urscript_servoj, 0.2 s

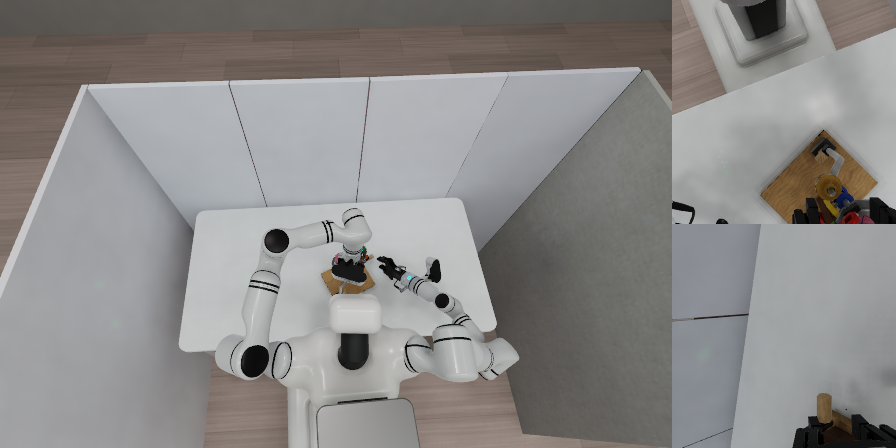R joints -1 96 -119 -85 89 19 36, 391 -168 89, 66 50 -56, -51 -24 -82, 32. L joints -109 -93 -32 -60 -106 83 -53, 304 -32 239, -1 -1 -100, 34 94 -1, 50. Camera -120 43 1356, 48 -3 -88, -4 -100 1
servoj([-0.0180, 1.6795, -2.0714, -1.4861, 1.5488, 0.3398, 0.6198]) # right
rq_move(125) # right
servoj([-1.9012, -1.6235, -0.5608, -1.0545, -1.8564, 1.4445, -0.9226]) # left
rq_move(48) # left

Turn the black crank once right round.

servoj([-0.0193, 1.6772, -2.0760, -1.4894, 1.5428, 0.3411, 0.6243]) # right
rq_move(50) # left
